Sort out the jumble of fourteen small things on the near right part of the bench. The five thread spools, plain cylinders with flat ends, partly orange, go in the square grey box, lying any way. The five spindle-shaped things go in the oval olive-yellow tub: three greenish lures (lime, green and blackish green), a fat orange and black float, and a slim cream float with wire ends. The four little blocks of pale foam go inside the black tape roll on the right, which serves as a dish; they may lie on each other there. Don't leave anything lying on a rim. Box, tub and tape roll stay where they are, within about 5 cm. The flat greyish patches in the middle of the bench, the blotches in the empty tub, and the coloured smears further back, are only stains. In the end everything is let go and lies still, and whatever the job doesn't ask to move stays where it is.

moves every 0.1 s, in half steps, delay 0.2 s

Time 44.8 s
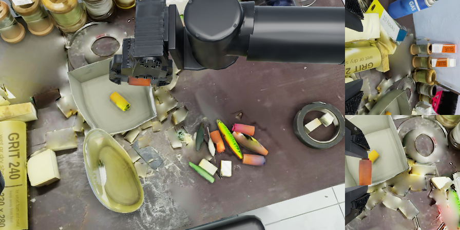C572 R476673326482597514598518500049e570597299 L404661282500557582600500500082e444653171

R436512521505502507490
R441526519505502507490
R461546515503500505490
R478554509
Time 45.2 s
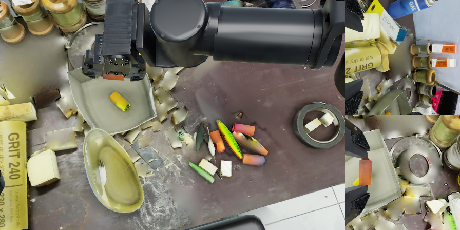C572 R462675330477596518597524500049e560599299 L404661282500557582600500500082e444653171

R493548505500502500490
R496538501e493530491
R500532502e497528492
R498526498
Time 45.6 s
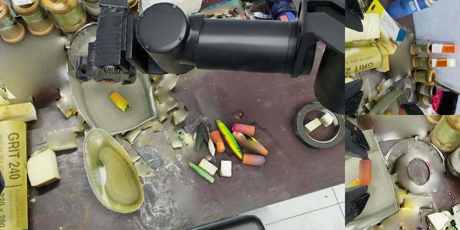C572 R459685331476595519597524501049e555604298 L404661282500557582600500500082e444653171

R498518500
R498514502
R500514500
R500514500
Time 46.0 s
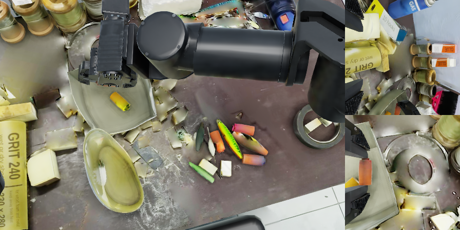C572 R459688331476595519597525500049e555606297 L404661282500557582600500500082e444653171

R500514500
R500514500
R500514500
R500510498
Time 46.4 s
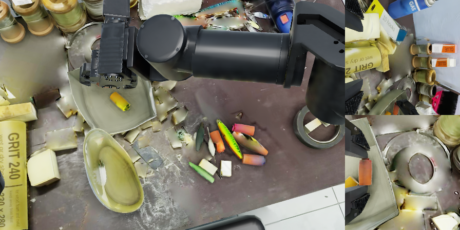C572 R459690331476595519597525500049e554607296 L404661282500557582600500500082e444653171

R500506498
R500502500
hold
hold
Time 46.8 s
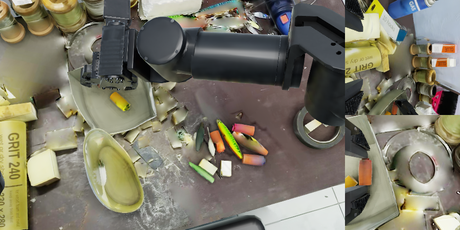C572 R459691331476595519597525500049e554608296 L404661282500557582600500500082e444653171

R500500500500500500514
R500500500500500500511
R500500500500500500509
hold
hold
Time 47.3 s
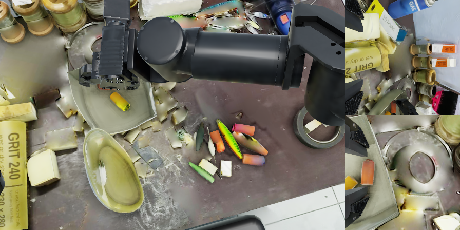C572 R459691331476595519597525500058e554608296 L404661282500557582600500500082e444653171

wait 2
R500468500
R502436498
R516412490498502500500
R530412478496504497500
